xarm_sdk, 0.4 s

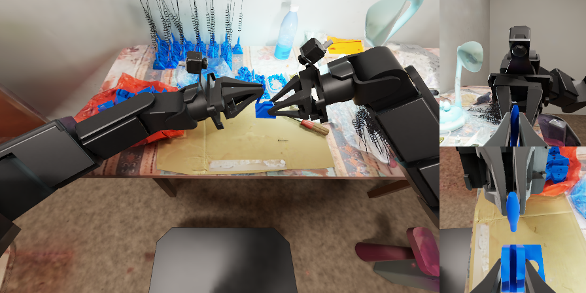R 479 -89 161, 5 84 -55, 100 -6 -1, 19. L 481 -46 205, 5 -95 31, -100 -4 3, 7. Base. Camera 220 26 445, 50 -1 -87, 1 -100 1
right.set_servo_cartesian([479.1, -89.1, 160.7, -179.4, -56.9, 85.9])
right.set_gripper_position(159)
left.set_servo_cartesian([480.7, -46.1, 205.0, 6.4, -71.9, 86.2])
left.set_gripper_position(62)
base.move(0.0, 0.0, 0.0)

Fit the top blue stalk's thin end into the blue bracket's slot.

right.set_gripper_position(0)
left.set_servo_cartesian([478.2, -50.0, 196.7, 11.5, -69.2, 81.3])
left.set_gripper_position(0)
